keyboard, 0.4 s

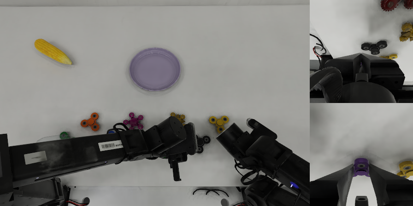R 277 680 139, 29 90 32, -76 1 65, 26. L 92 643 122, 63 78 5, -8 1 100, 0. Camera 700, -1 91 41, 100 1 0

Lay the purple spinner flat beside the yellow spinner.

R> a1 f4 w1 x15
